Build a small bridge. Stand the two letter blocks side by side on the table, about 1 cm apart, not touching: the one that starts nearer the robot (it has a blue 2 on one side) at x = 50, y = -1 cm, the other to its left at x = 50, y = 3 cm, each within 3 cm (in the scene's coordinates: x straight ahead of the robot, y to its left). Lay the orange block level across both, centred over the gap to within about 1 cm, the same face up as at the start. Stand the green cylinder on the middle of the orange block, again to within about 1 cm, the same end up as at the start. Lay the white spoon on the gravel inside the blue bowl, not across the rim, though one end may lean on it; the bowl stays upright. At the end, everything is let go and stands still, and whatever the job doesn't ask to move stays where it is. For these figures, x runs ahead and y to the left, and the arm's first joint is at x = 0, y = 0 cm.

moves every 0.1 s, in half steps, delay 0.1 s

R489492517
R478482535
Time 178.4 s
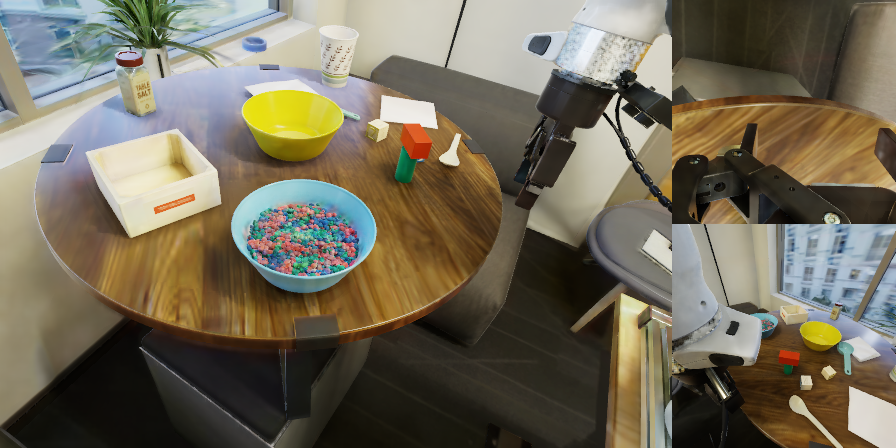C542 R571584369487598485463481409086e671481312

R457464569500500500494
R437450598498500499494
R420442621496498499490
R406440635497496497495
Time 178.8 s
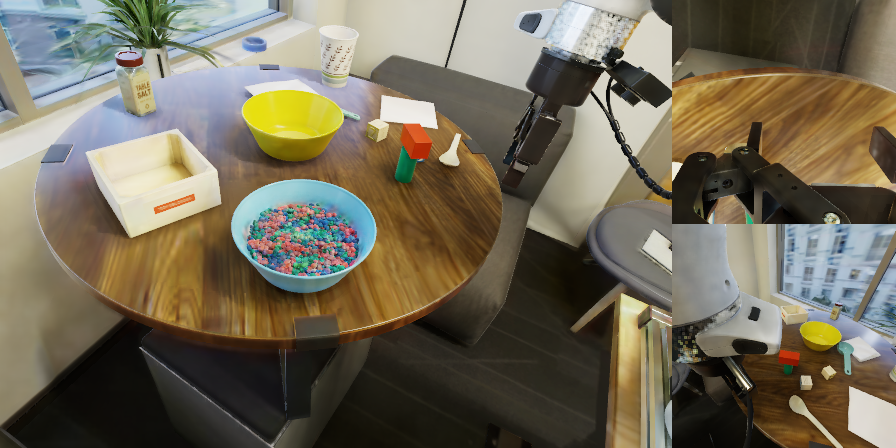C542 R567578378485598486462481410080e666480314

R396446644502510490492
R390452649507524481500
R384462648511536476491
R377468648512546475495
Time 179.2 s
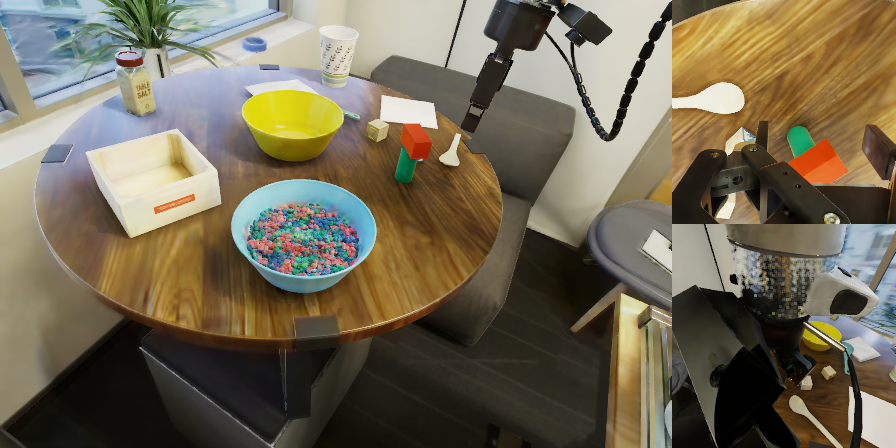C542 R554569398486599490455485412071e647480322

R376494645513548473490
R376518645512548475495
R386556630508534479490
R396586615503520486494
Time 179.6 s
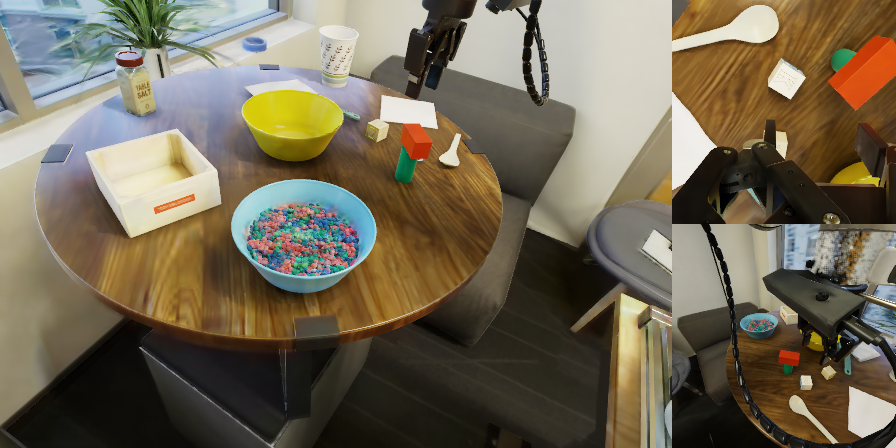C542 R537568417496600499436496423061e624487331

R427590586501512492495
R453580561500508496500
R471544536
R481512521
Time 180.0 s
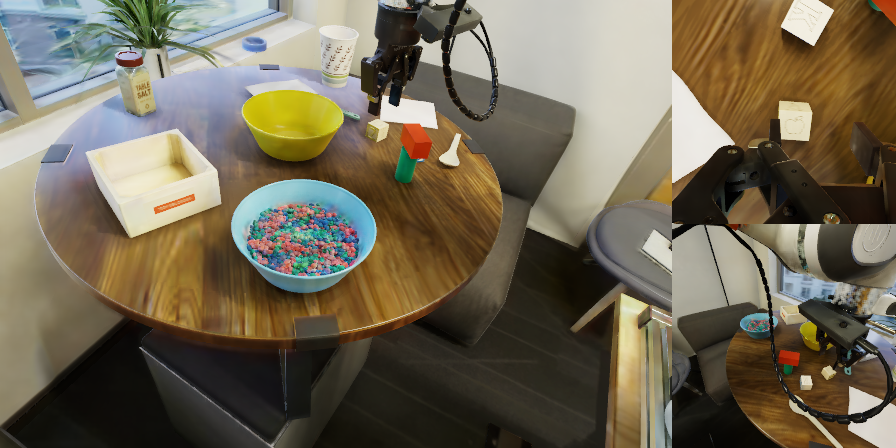C542 R528583428502600500432501427055e607498339

R486490514
R488484508
R491486507
R494490504
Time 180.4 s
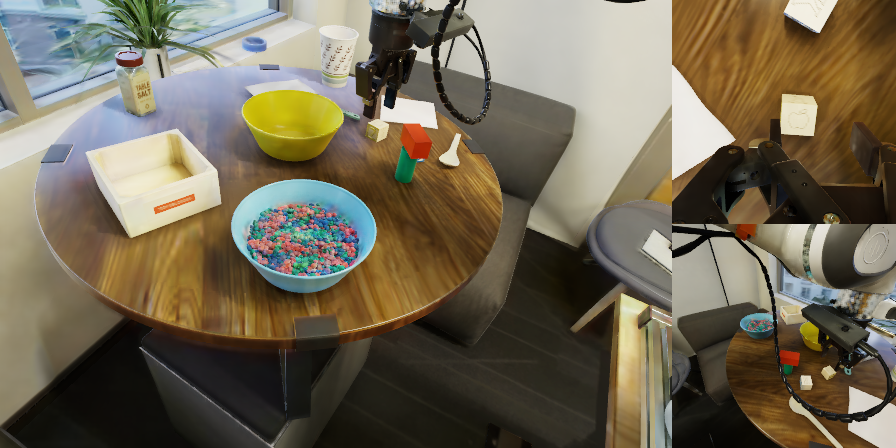C542 R526584429502600501431502427055e605501341

R497494503
hold
hold
hold
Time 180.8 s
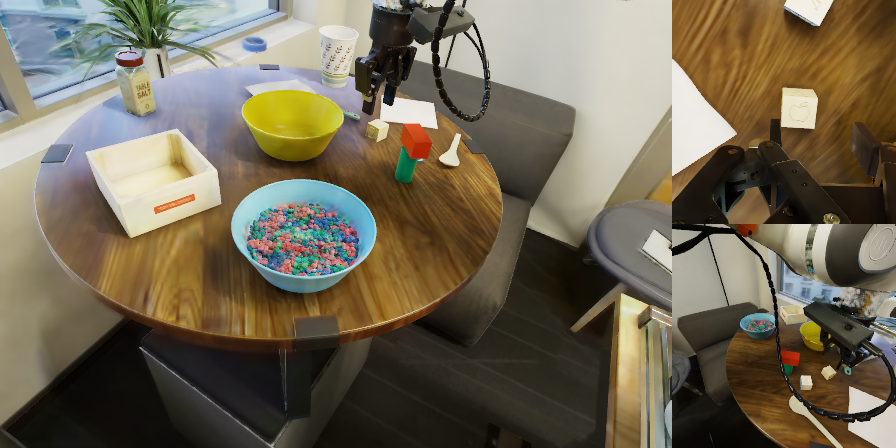C542 R526583430500600500431500428055e605501341

hold
hold
hold
hold
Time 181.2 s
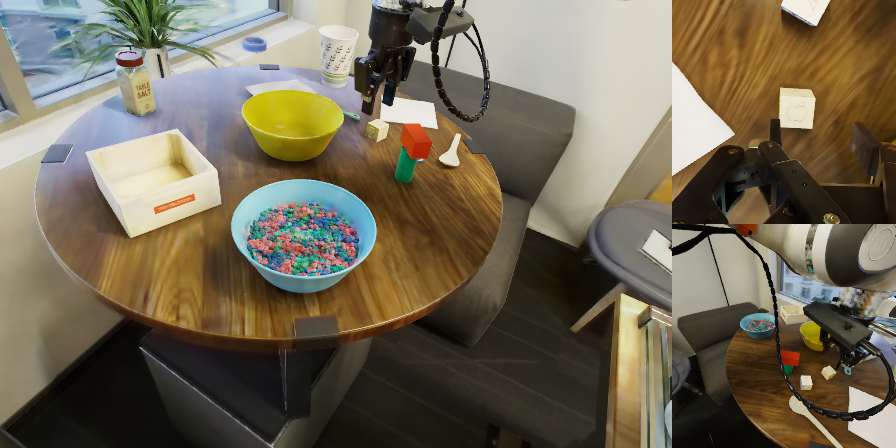C542 R525583430500600500431500428055e605501341

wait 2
R503514503
R506528507
R509552510500502500500
R511570511
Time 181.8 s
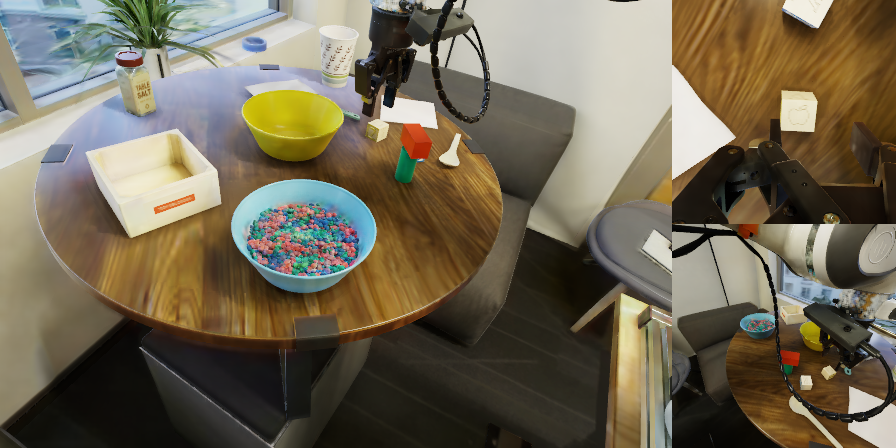C542 R526585430501600499430500428055e605501342

R507574509
R504568506
R499546502
R498524499
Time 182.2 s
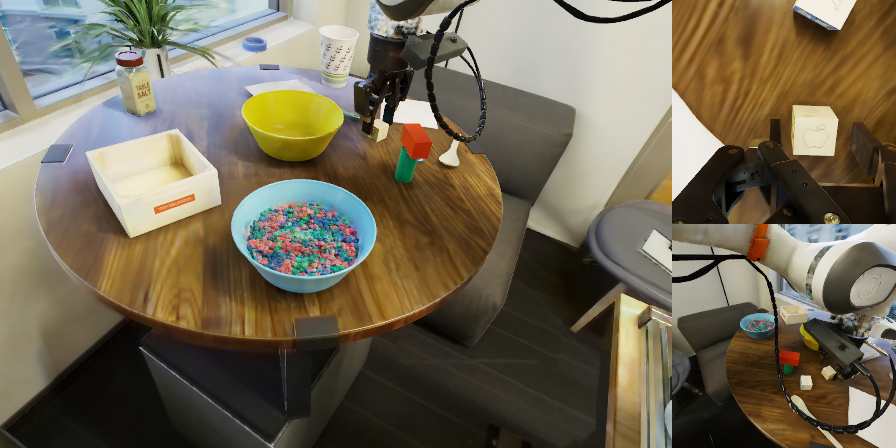C542 R527595431502600499429500430055e603503343

R498508499503498503492
R500502500503498503492
R500502500503498503489
R500502500503498503495
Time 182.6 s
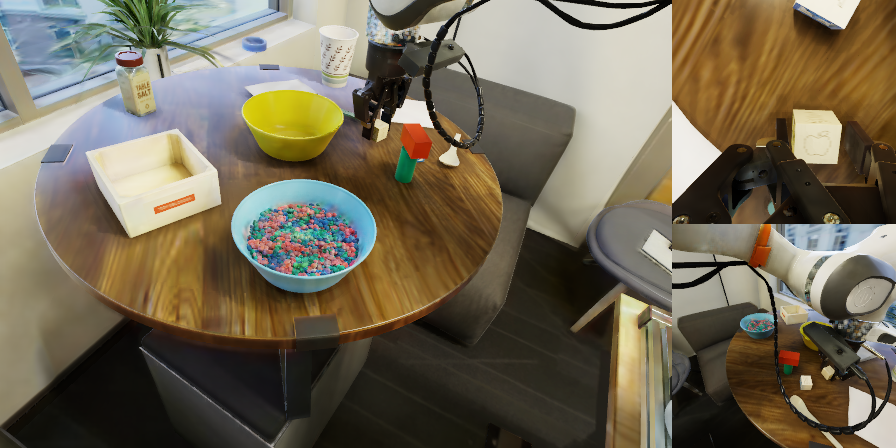C542 R527597431502600499429501430047e602504343

R501502498503498503490
R504502495501498503494
R505500493499498502460
R503496493499498502462
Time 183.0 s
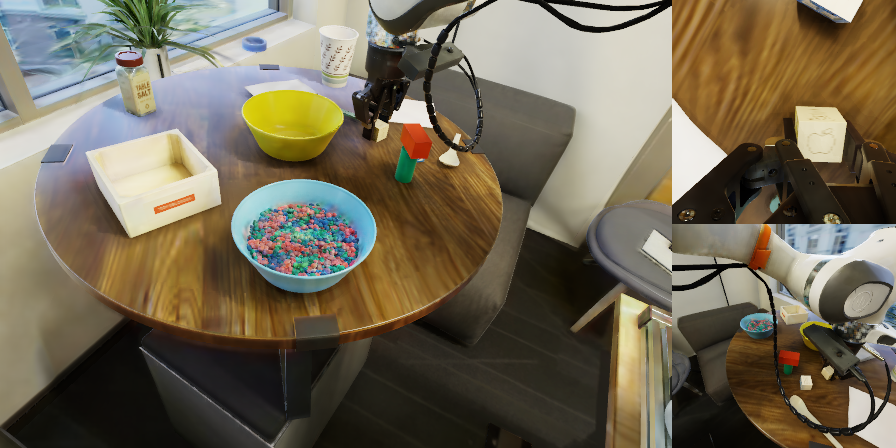C542 R527598432501600500429501430036e603504343

R502494494499496502464
R501496496500498500469
R501498496500498500469
R499500497500500500469
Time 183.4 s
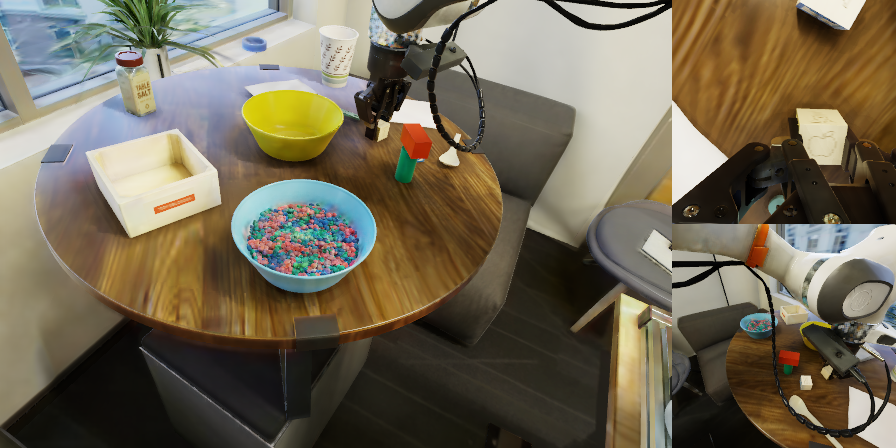C542 R527597431500600500430500429030e603503343

hold
hold
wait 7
R506478502
R509458499
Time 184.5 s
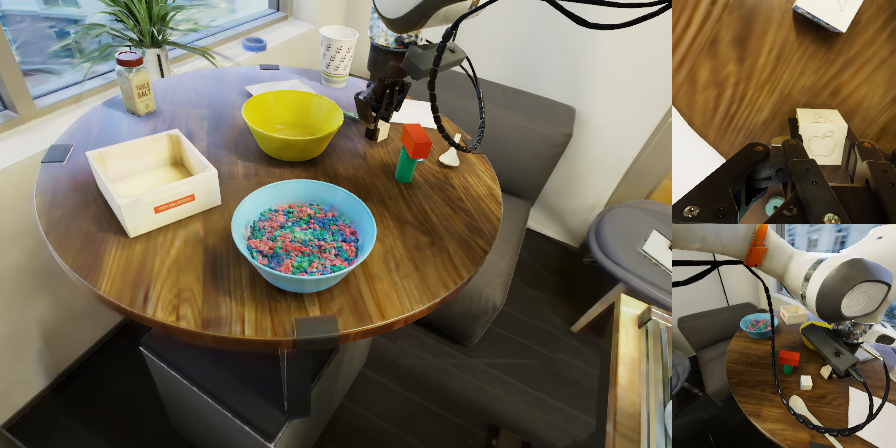C542 R527597431500600500430500429030e604502342

R541430477500496500490
R573412455499492497490
R611404427497488497490
R637404405497486497490
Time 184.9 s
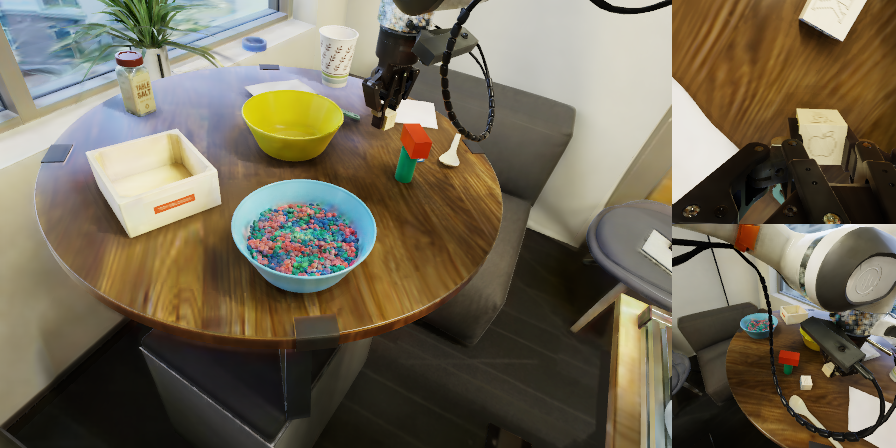C542 R531589430499600501430500428030e609498339

R637422370497480497490
R630442344497476497490
R598474317496470499490
R570498306498468499490
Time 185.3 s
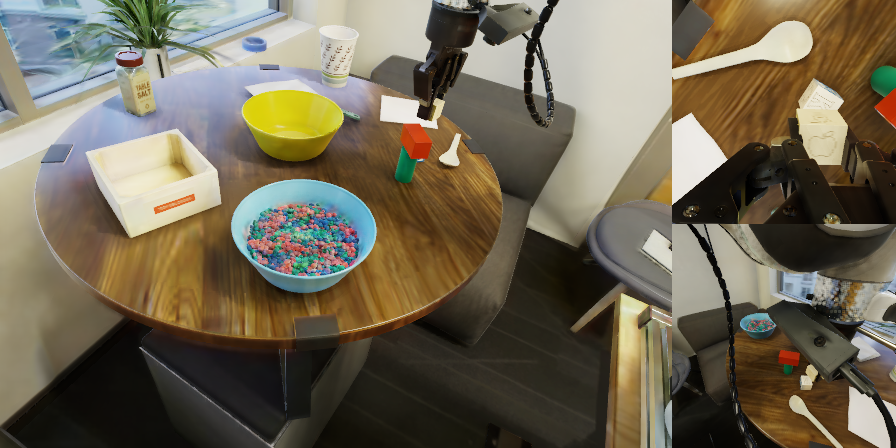C542 R548577415500600500437500423030e627485330

R527526311502474501490
R496544321504484500490
R466558342506492500490
R446564362506498500490
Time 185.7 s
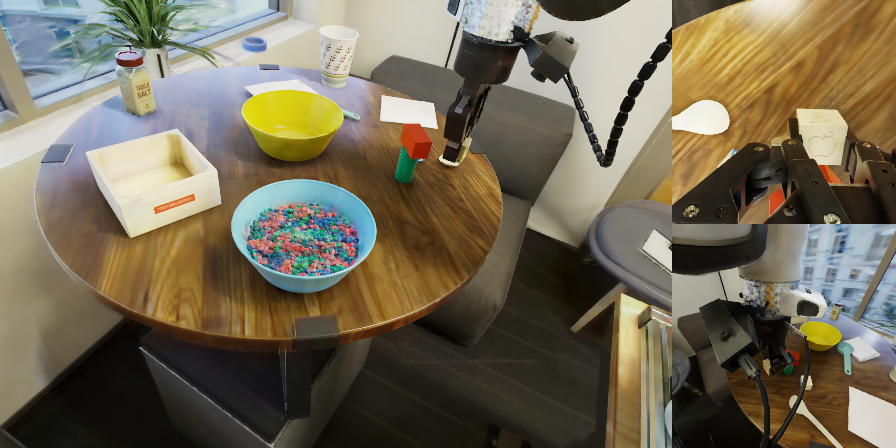C542 R550581387500600497448497415030e643480322

R452568407507502498490
R464568443507504498490
R479560481505504498490
R488552504505504498490
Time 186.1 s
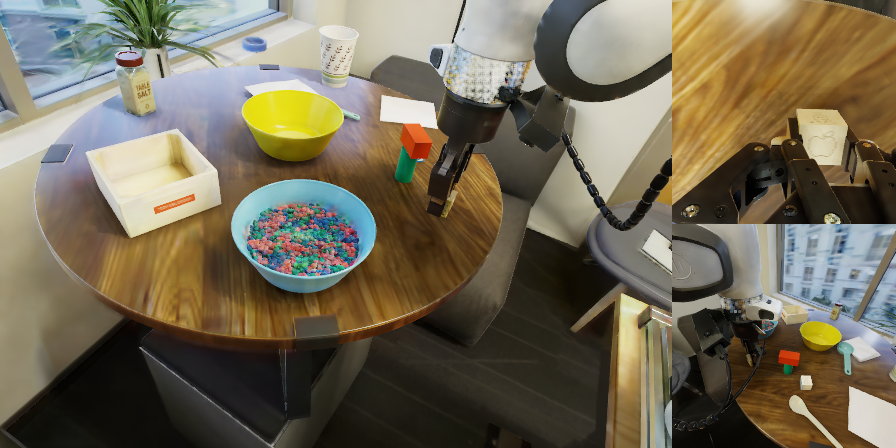C542 R544591369500600498450498414030e643480320

R491532512504506500490
R491514512503506499490
R492504510
R492498510
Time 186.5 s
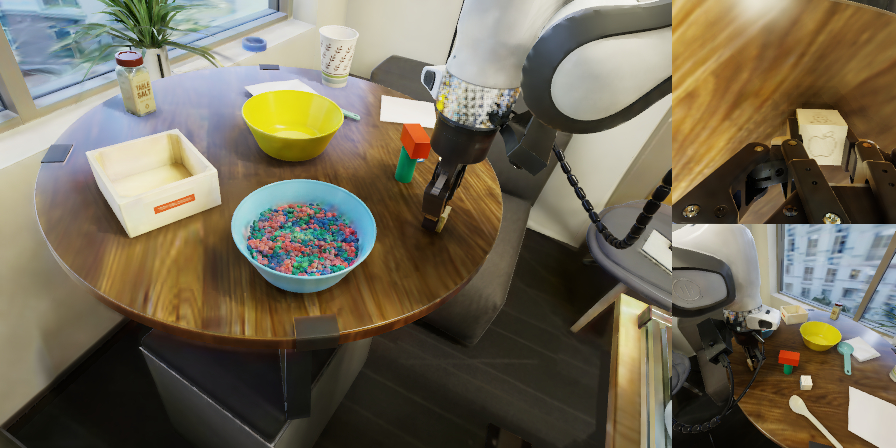C542 R544597369500600499450499414030e640480320

R492498510
R492498510
R492498510
R492498510
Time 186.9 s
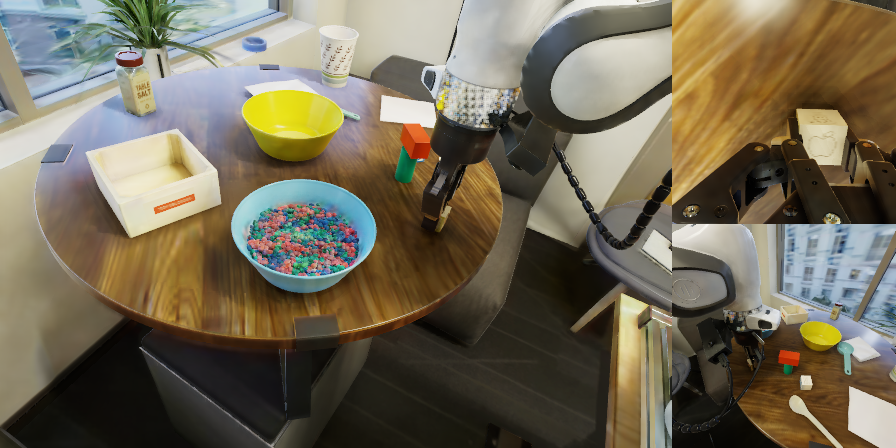C542 R544596369500600499448499414030e640480320

R495500509
R495500507
hold
hold
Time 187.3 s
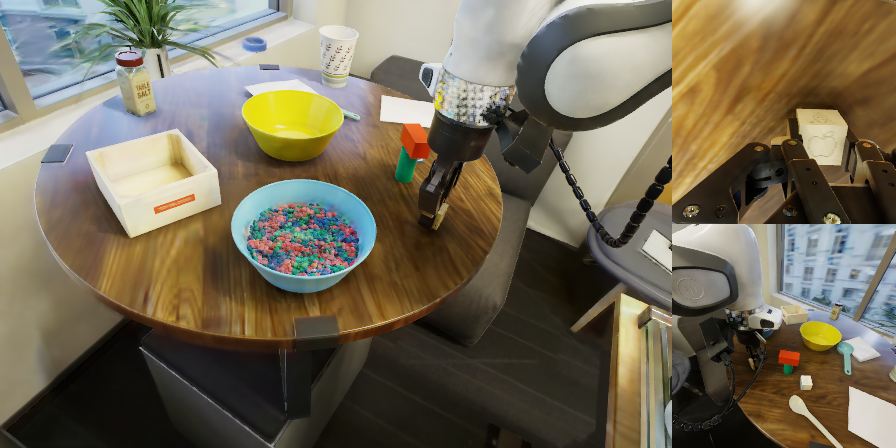C542 R543596370500600500447500415030e639480320

hold
R503500497
R505498498
R504498500
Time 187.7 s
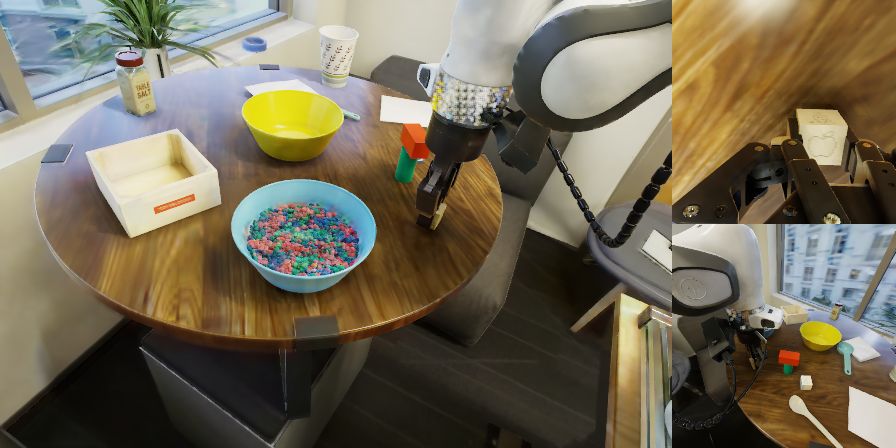C542 R542597370500600500447500415030e638480320

R504498500
R504498500
R505498498
R505498498
R503498499
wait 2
R503498499502498501517
R503498499502498501517
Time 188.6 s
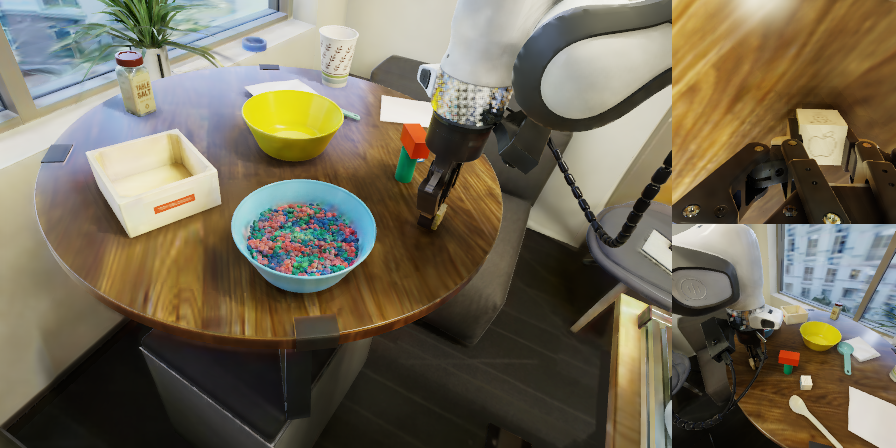C542 R542597370500600500447500415030e638480320

R503498499502498501517
R501498498500500500511
R503480499
R503462499
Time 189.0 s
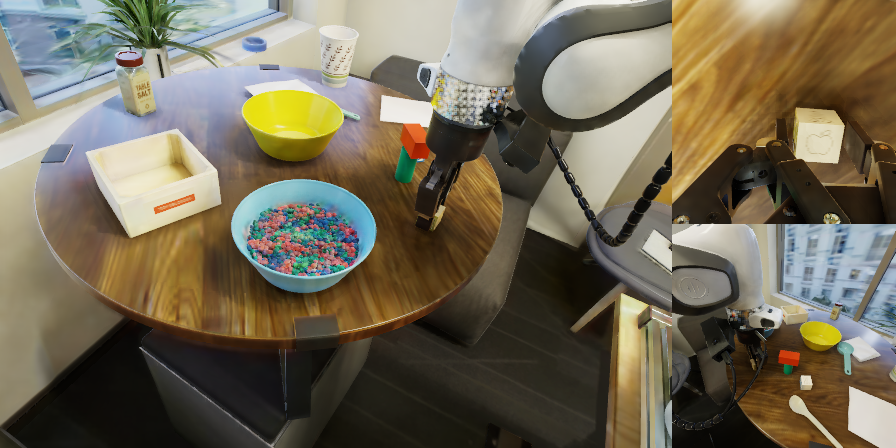C542 R543596370501600500448500415047e639480320

R504442501
R503430503
R527444530501482509500
R552464554502464518500
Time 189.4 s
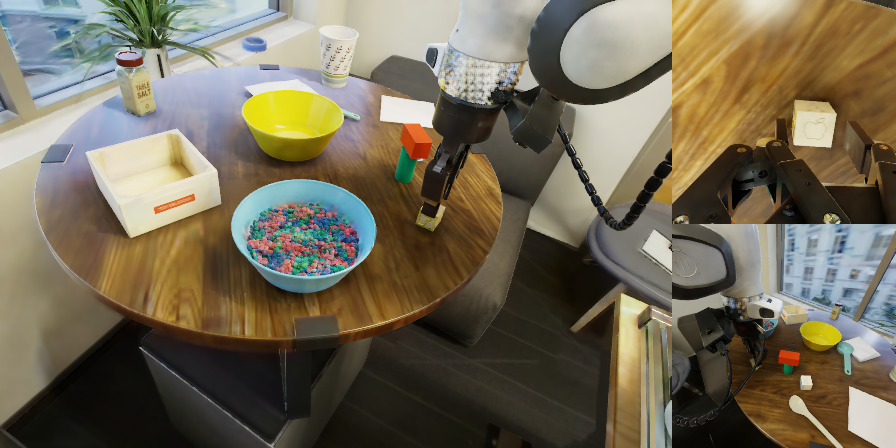C542 R543589371500600500449500414047e643480320

R573482596501438526500
R580492622502426533500
R557498597501440530500
R525496597501438532506
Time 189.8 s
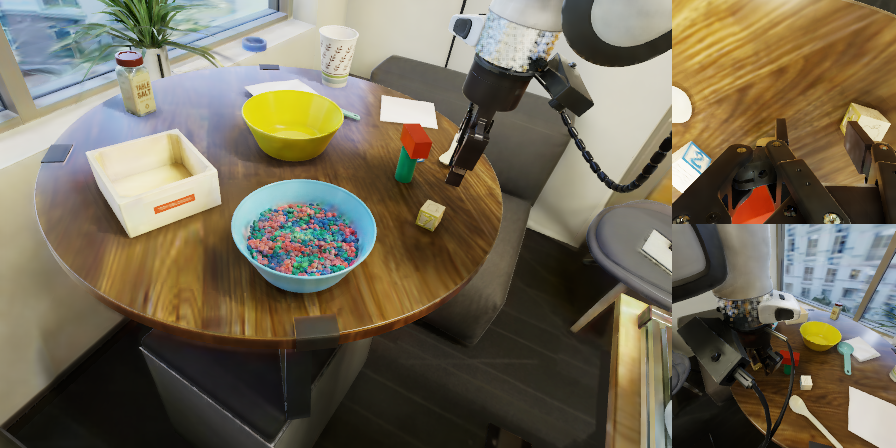C542 R553584385491600500473498404047e651479320

R497498565501452526506
R479494584500444528505
R473496577502454522500
R456494603503446525500
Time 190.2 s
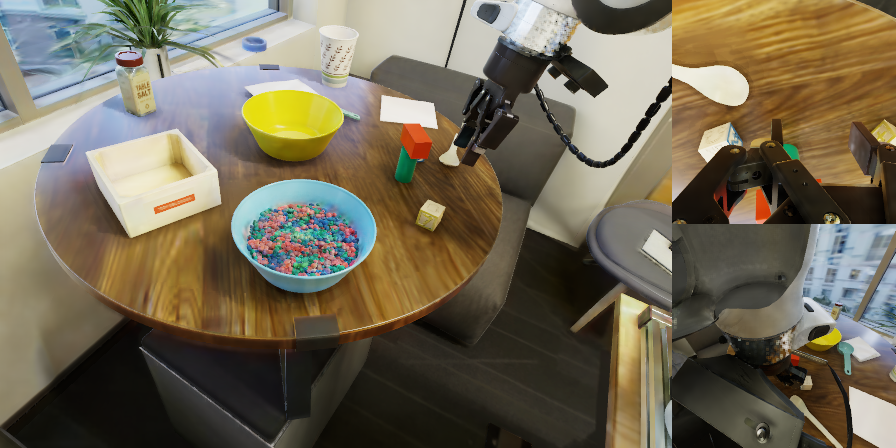C542 R557582396478597495498494400053e654480322

R458500587506458517500
R450500603506448519500
R454504581506458513500
R453514574506464513500
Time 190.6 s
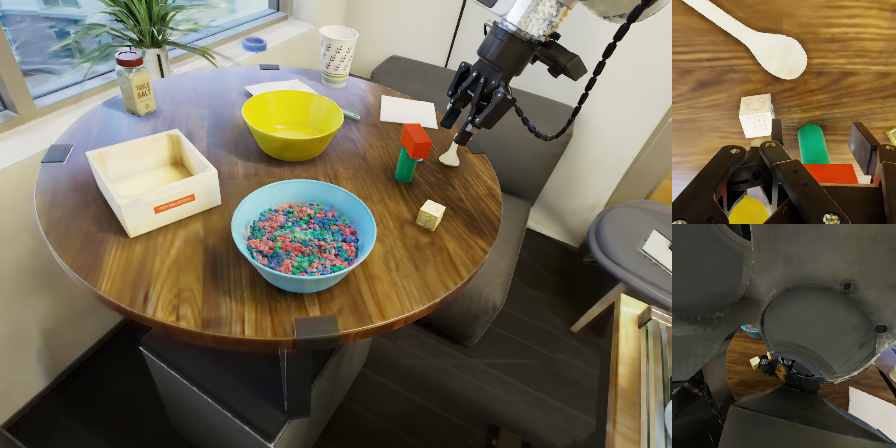C542 R553580407468594489521496402053e646480326

R454528564507470509500
R463526548504478506500
R475522538503486503500
R484512530504492501500
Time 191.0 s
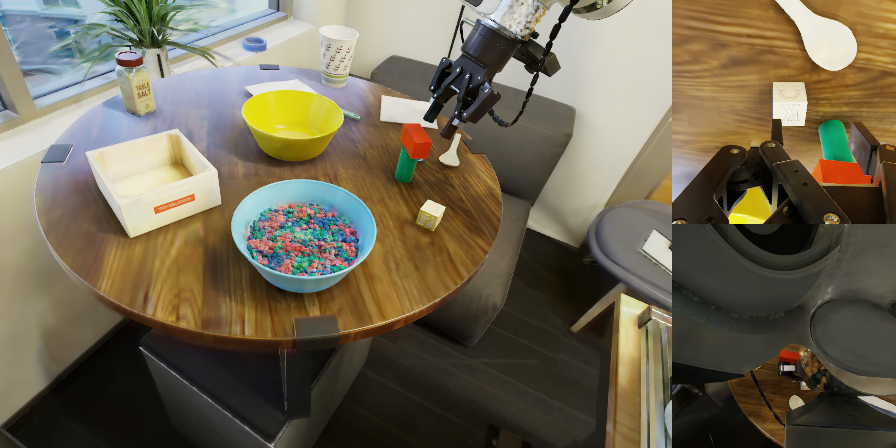C542 R549582413466593486534498406053e636482329

R489506524504494501500
R492502521
R493502519
R494504515
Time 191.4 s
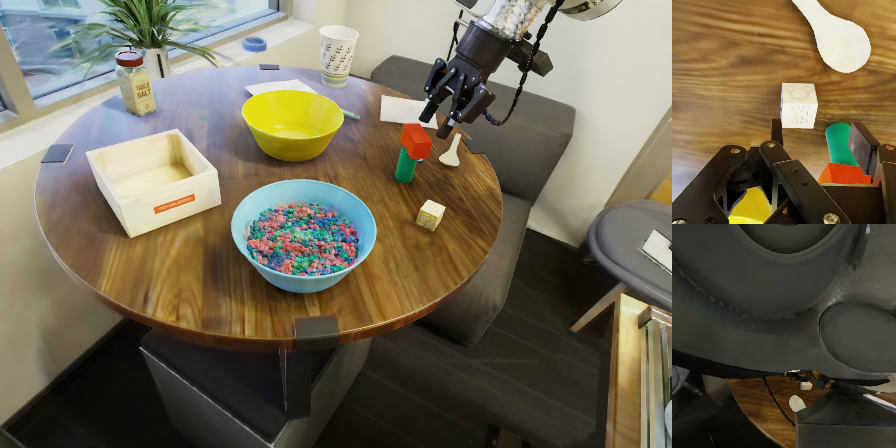C542 R548583415466593486536499407053e633483329

R496504511
R496504505
R497502501
hold
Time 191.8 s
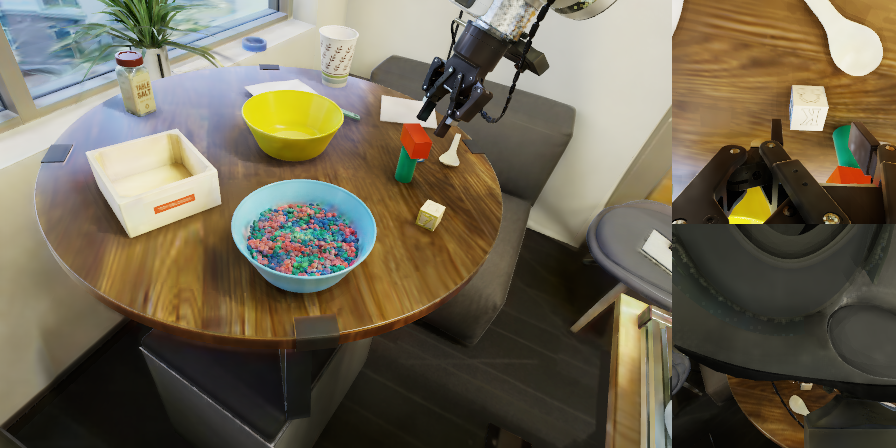C542 R547584417466593486537500407053e631484330

hold
R500498496
R500498496
R500498496
R500498496
R500498496
R500498496
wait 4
R497512497
R494526493
R486548491499502502500
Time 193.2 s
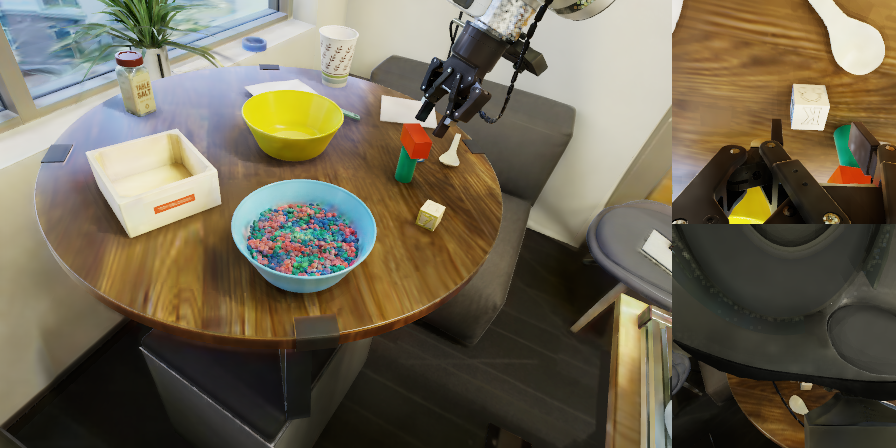C542 R547584417466593486537500407053e630484330

R482566491
R479572498
R478572502505500498500
R483554506505500498500
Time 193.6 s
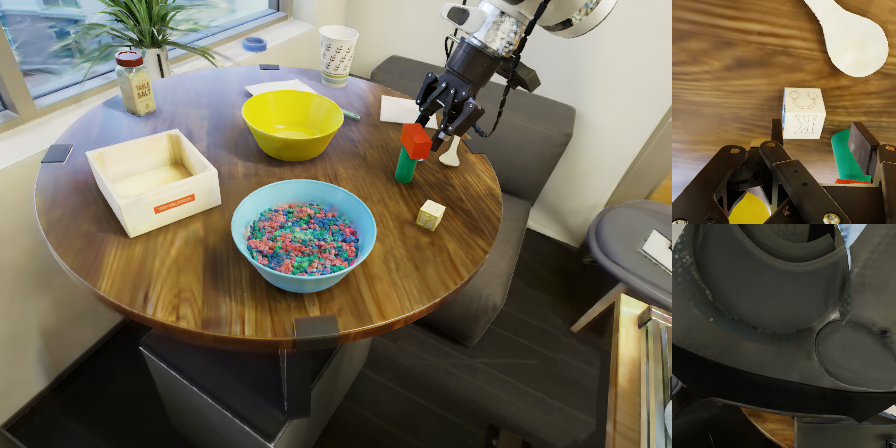C542 R545590414464592484536498407053e628485330

R488538510507500498500
R493524512507500498494
R496514511506500500494
R496512511504500500490
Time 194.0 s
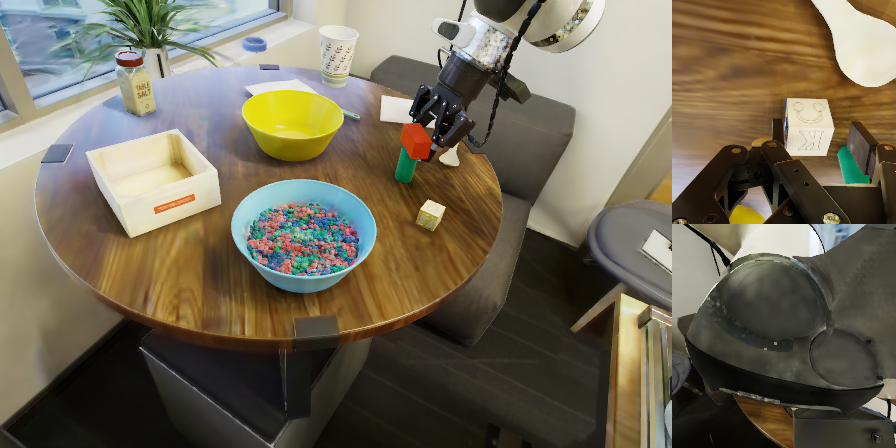C542 R543594413465592485536498407050e625486330

R496512509504500500495
R497514507504500500491
R500512506503500499495
R500510504501500498460
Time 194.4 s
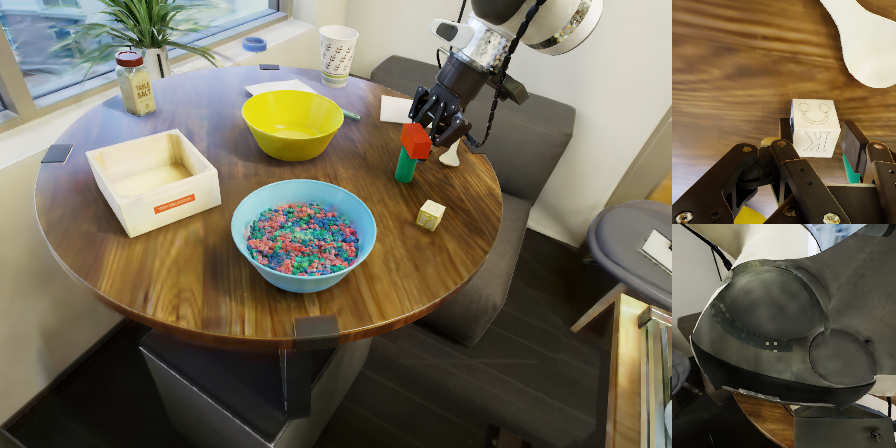C542 R543595414465593486536500407039e624486330

R503504503500500500462
R503500503500500500464
R501498503500500500469
R501498503500500500469
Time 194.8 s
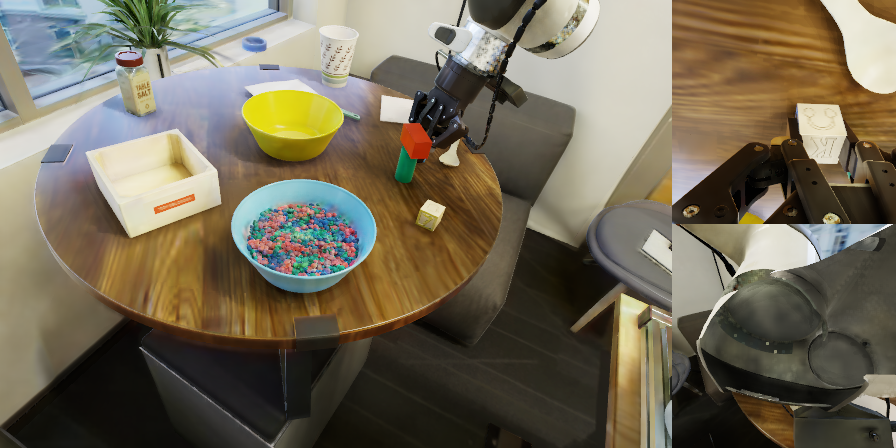C542 R543596414465593487536500407030e623487331

R501498503500500500469
hold
hold
hold
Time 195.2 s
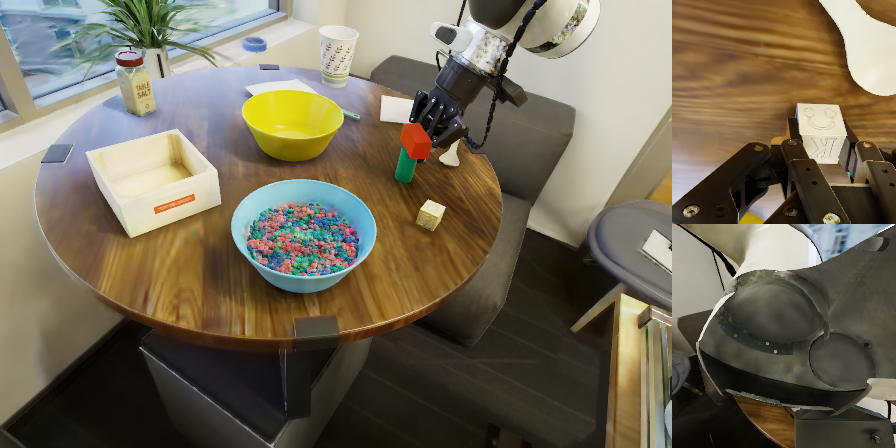C542 R543596415465593487536500407030e624486331

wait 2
R506478500
R514458503
R524442498500522500490
R534432489498544499490
R541438471497570501490
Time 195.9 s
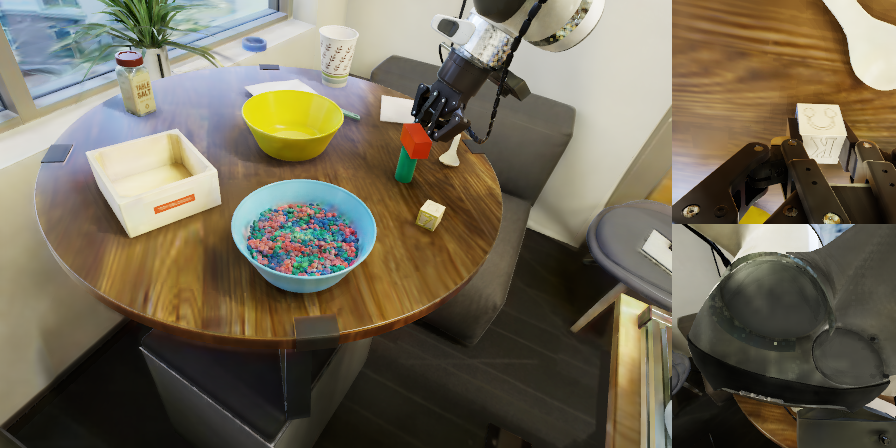C542 R544593417465593490532501405030e626485330

R543450450497584503490
R539470425496592505490
R535482413495590507490
R525490422495568509490
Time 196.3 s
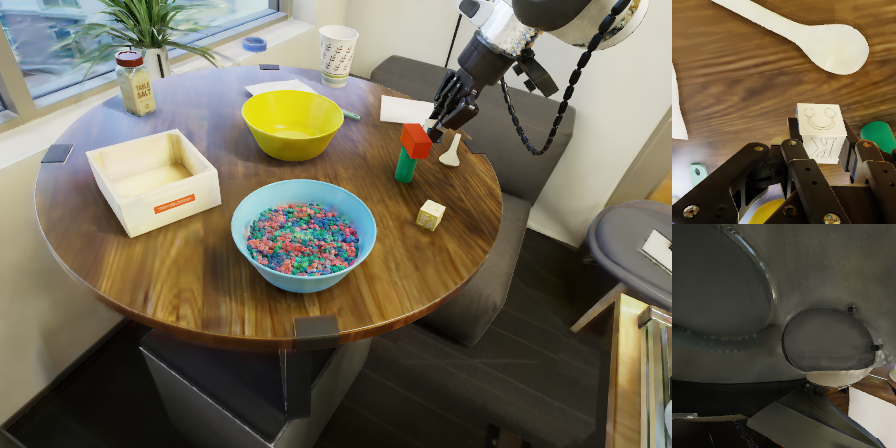C542 R549586416466594506491503400030e640481327

R527492423495570509490
R533494436496572505490
R533496446497564503490
R533496442499572504490
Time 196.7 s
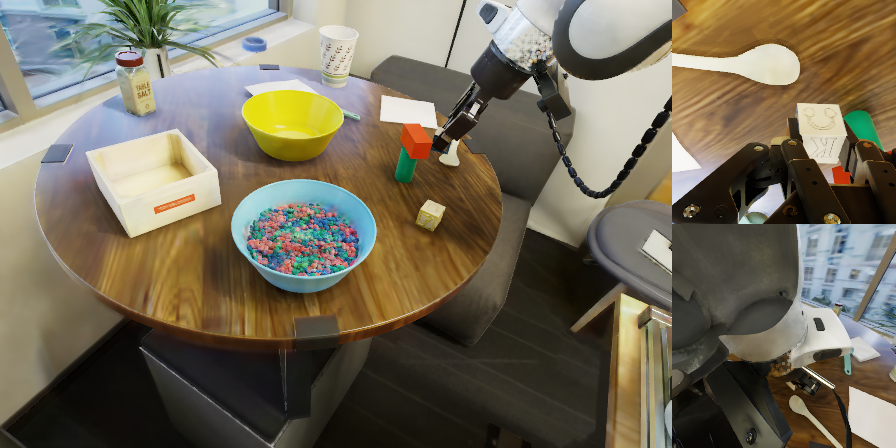C542 R551585407468593517458502409030e651480322

R530498443499574504490
R529498453499564504490
R526500450500572504490
R526502448500582504490
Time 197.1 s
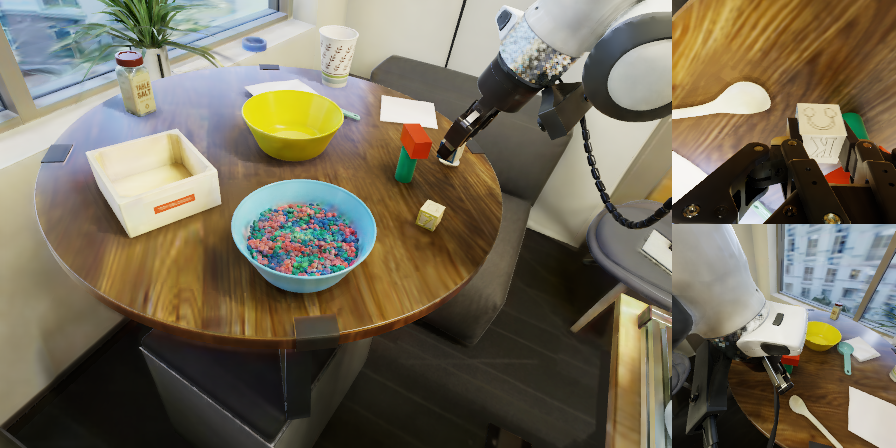C542 R553584400474593526431501427030e654479317

R523506445499592502490
R520508441500600500490
R516508446500602500490
R510504457503602499490
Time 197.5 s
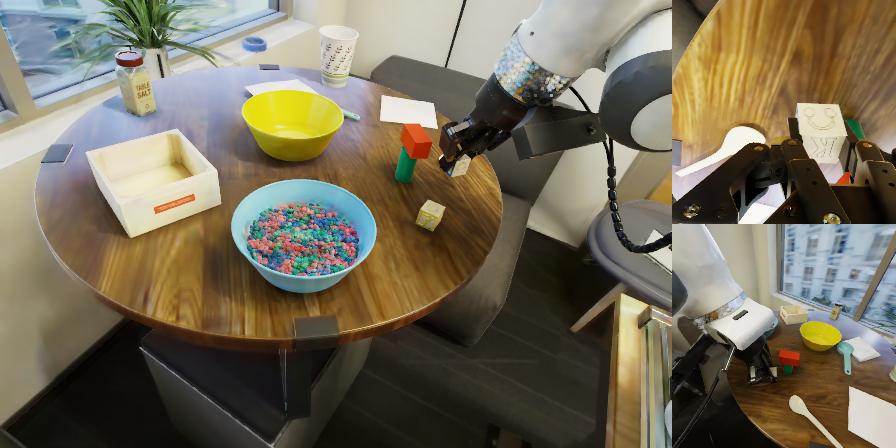C542 R553586391486593534407500463030e653479312

R500504466503602499490
R490506470503602497490
R481514476501602496490
R474520479501600496490
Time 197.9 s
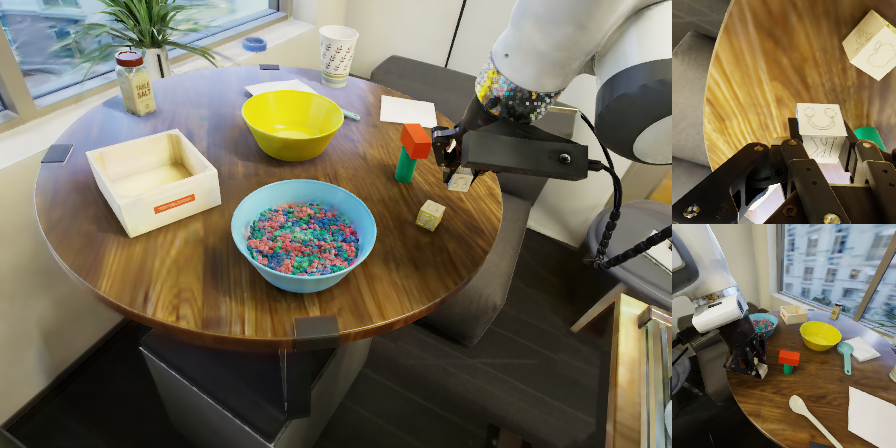C542 R553586383503593536401499511030e649479310

R475536488501578496490
R479550492501558496490
R488554498499536497490
R496548499500524496490
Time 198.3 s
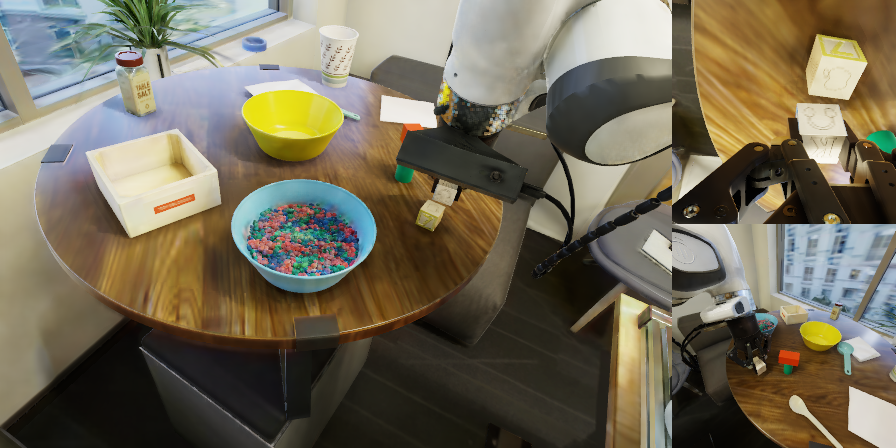C542 R549591379516593533411499545030e640480315

R501530503501514496490
R501514503503510497490
R502502505504508500490
R502498505504506500490
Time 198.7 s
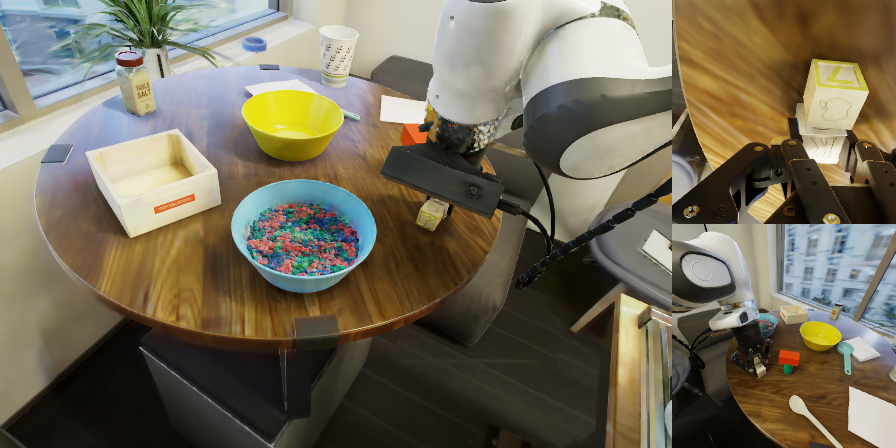C542 R548596378518593531413501550030e635481318

R504498506504506500490
R504498506504506500490
R504498506503506499490
R505500504
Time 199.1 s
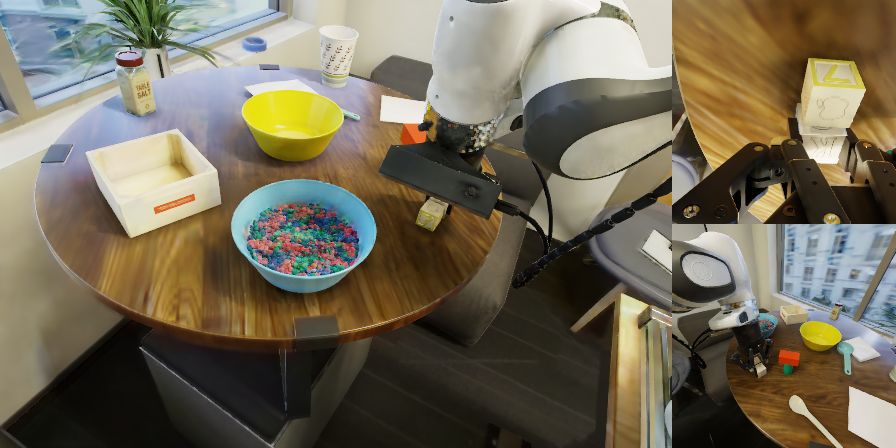C542 R548596379518593531414500551030e635481318

R503500503
R504500501
hold
hold
